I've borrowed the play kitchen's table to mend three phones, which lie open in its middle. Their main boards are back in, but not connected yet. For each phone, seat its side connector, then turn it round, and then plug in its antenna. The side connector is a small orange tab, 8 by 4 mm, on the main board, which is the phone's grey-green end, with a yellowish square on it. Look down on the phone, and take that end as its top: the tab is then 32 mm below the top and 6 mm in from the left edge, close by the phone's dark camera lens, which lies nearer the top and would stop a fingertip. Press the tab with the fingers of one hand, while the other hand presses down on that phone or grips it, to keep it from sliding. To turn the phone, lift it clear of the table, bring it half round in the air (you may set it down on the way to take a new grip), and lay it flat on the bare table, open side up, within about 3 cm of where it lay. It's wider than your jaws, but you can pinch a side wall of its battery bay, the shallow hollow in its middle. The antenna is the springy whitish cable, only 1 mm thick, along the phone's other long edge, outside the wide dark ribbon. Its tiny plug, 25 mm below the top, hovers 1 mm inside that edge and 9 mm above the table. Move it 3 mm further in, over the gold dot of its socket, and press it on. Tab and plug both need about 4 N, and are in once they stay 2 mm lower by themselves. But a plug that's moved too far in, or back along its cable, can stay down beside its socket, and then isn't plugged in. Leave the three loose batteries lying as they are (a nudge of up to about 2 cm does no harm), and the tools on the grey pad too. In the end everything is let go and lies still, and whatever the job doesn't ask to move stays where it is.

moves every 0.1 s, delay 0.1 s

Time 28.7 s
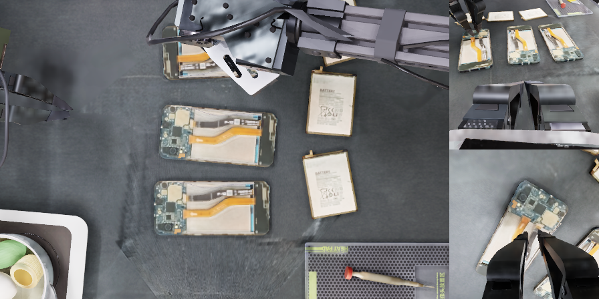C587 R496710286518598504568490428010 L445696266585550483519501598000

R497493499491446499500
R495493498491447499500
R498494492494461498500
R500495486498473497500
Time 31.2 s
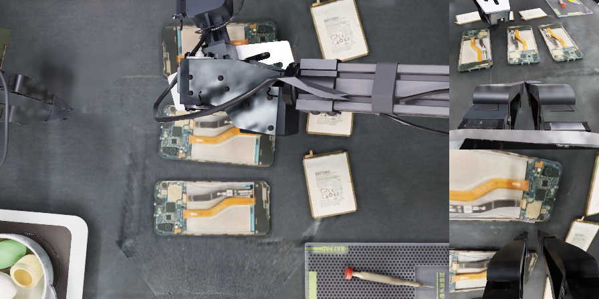C587 R502711276527595514593471521010 L445696266585550483519501598000

hold
R499501501
R498502502
R498504502500499501500
R497506503
R497507504500499500500
R499509504
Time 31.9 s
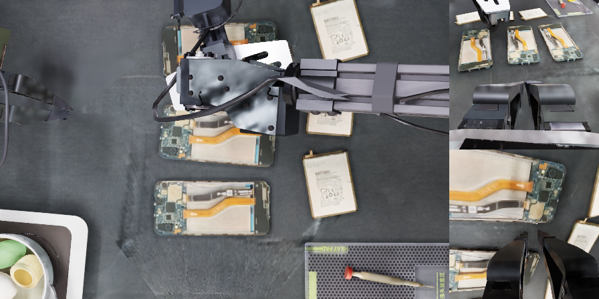C587 R501711277525596515593472523010 L445696266585550483519501598000

R499508504
R500507503
R501507503
R501507503
R501507503
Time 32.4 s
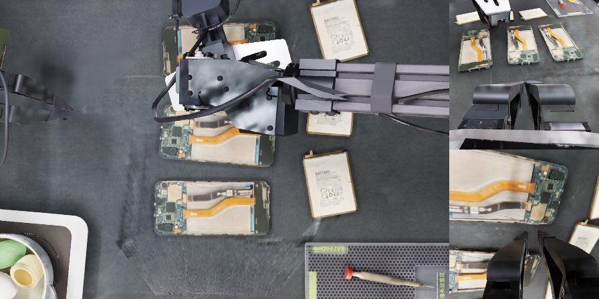C587 R501712277525596515593472524010 L445696266585550483519501598000

R500505503
R500503503
R500501502
hold
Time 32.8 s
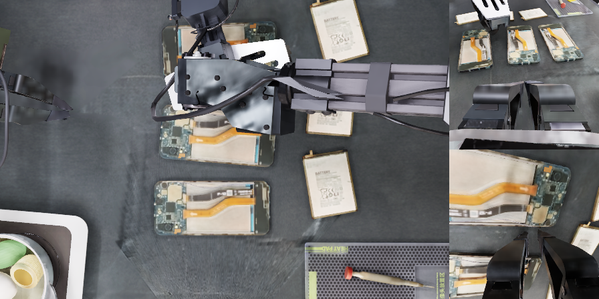C587 R501713277526595515593471523010 L445696266585550483519501598000

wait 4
R501500501
R501500502
R501501502
hold
R501500502
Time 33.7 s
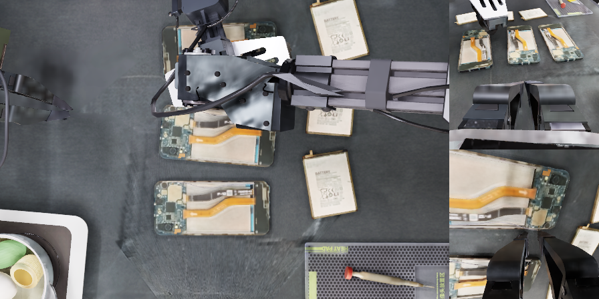C587 R501713278526595515593471523010 L445696266585550483519501598000

hold
R501501502
hold
hold
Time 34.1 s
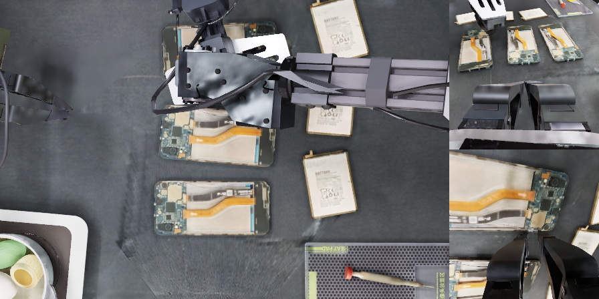C587 R501713279526595515593471523010 L445696266585550483519501598000

hold
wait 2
R501501500501506501500
R501500500503511502500
R501500500504514502500
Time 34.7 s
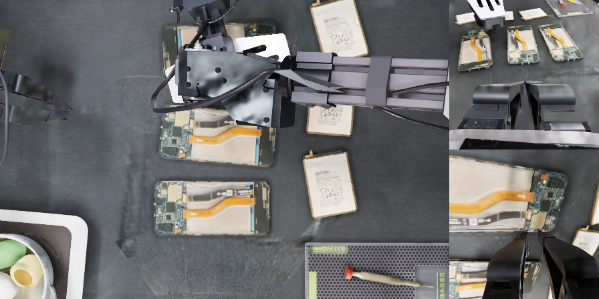C587 R501713279525596515595472517010 L445696266585550483519501598000

R502500500504515502500
R502501500502510501500
R502502500501504500500
R502502499
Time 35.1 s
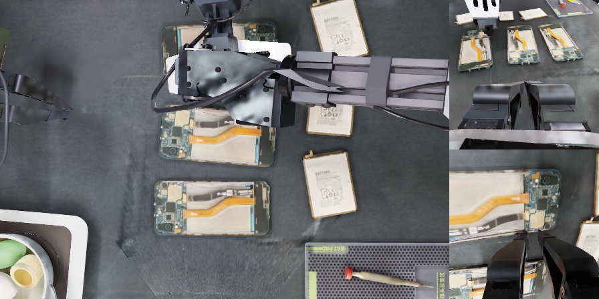C587 R500713279525596515596474505010 L445696266585550483519501598000

R503502499
R504503499
R505504499
R504503499
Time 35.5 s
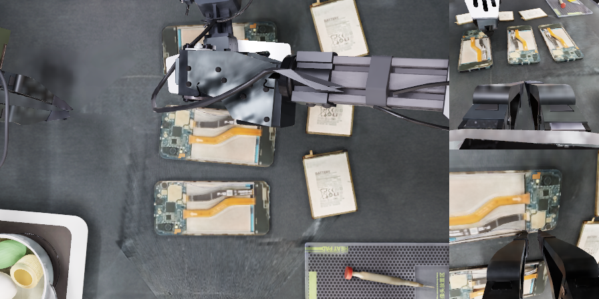C587 R500713279525596515596474505010 L445696266585550483519501598000

R504502500
R504502499
R504502499
R505503499
R504502499
R503501499
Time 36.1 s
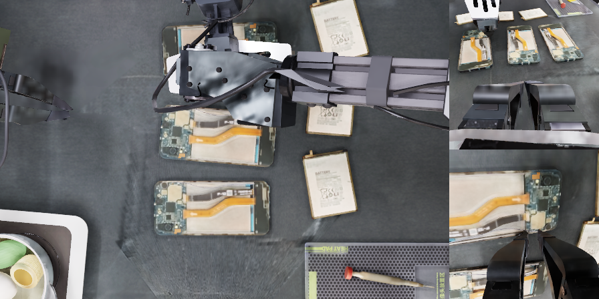C587 R500713279525596515597474504010 L445696266585550483519501598000

R503502498
R503502499
R503501499
R503502499
R504502500499500502500
R504502499498499504500
R504502499497498506500
R504503500497498506500
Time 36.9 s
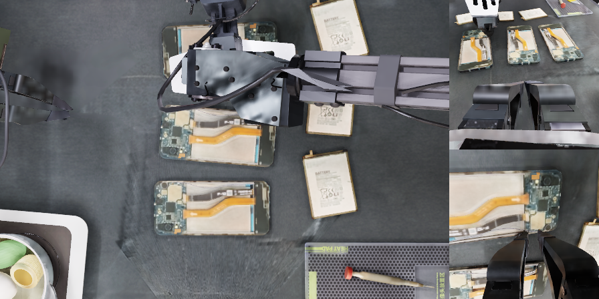C587 R501713279520597514598479506010 L445696266585550483519501598000

R504503500497498507500
R505503500497498507500
R505503500497498507500
R505503500496498506500
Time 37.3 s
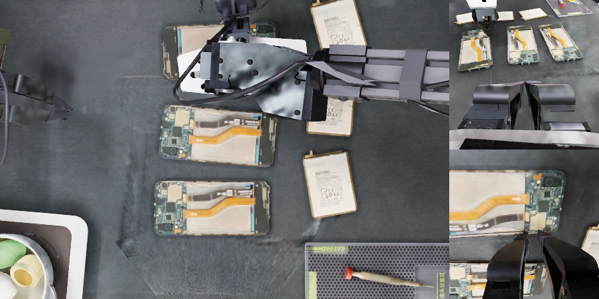C587 R501714279509599512599489509010 L445696266585550483519501598000

R505503500496498506500
R505504500496498506500
R505504500498499503500
R505504501
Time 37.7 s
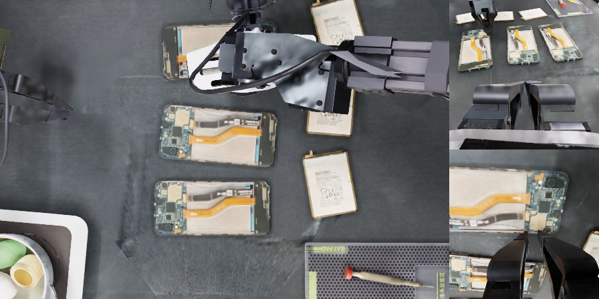C587 R501713279501600509599498512009 L445696266585550483519501598000

R504503501
R505504501
R505504501
R505504501
R505504500
R504504501
R503502501
R502500501
R503498501
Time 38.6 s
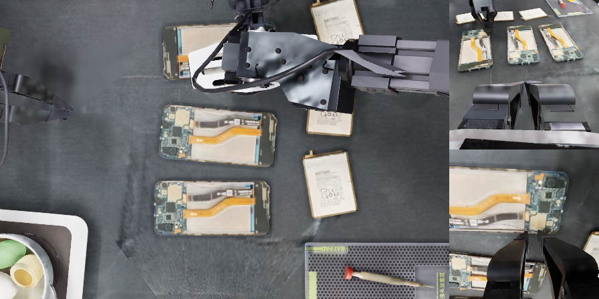C587 R501713279501600509599498512009 L445696266585550483519501598000

R501494501
R499488502
R498484501
R496485501
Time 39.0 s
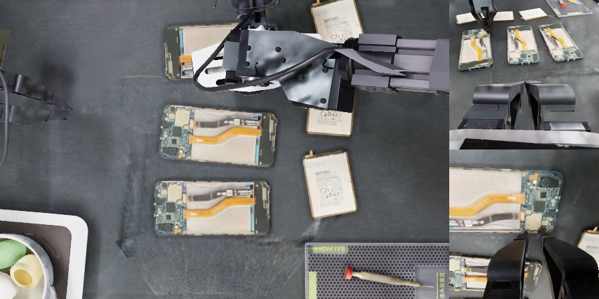C587 R503713279505600508599494511009 L445696266585550483519501598000

R494487501
R494490501
R494492501
R494491501
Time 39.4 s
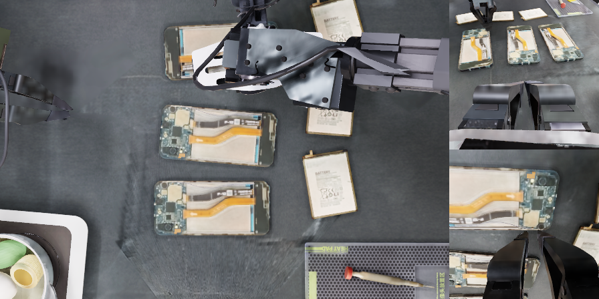C587 R503711279505600508599494511009 L445696266585550483519501598000

R494492501
R496494501
R497497501
R498498500
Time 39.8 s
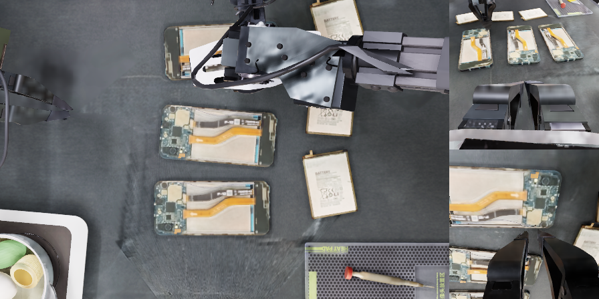C587 R502710279503600508599496512009 L445696266585550483519501598000

hold
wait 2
R491497490501503501500 L511503499
R483494480502505501500 L522508498
R476496470502506500500 L528509497
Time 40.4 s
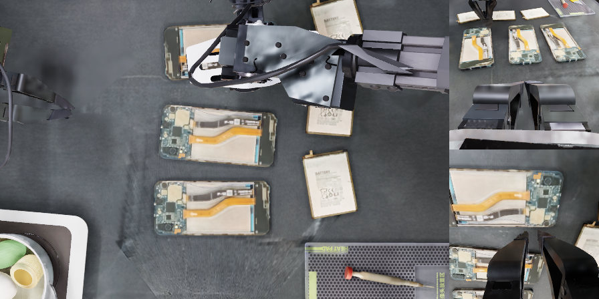C587 R499707278501600509600498507009 L447698266585550484518501598000

R474502463502505498500 L528507498
R478505466503504498500 L524505500
R478506467503504498500 L524504500
R477505467503505498500 L525504499
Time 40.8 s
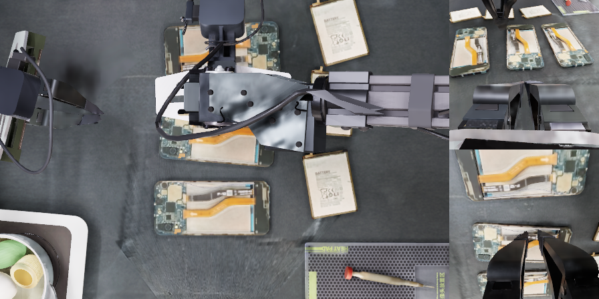C587 R490705267502599512600498500009 L455702266584551484518502598000

R479506469503505498500 L525503499
R481506470503504498500 L525504498
R484507475502504498500 L524503499
R487508479502503498500 L522502498
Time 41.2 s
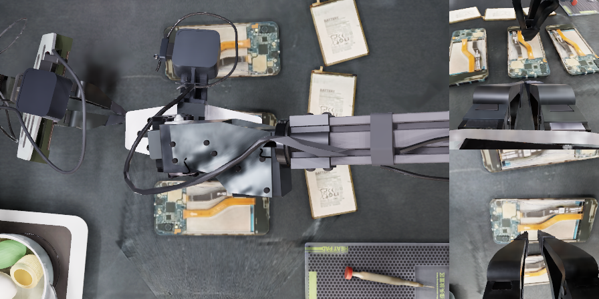C587 R482705258503599514600498493009 L462705265584551484518502598000

R492508485 L517500498
R497509489 L516499498
R499509492 L516498498501502497500
R500509494 L514498498
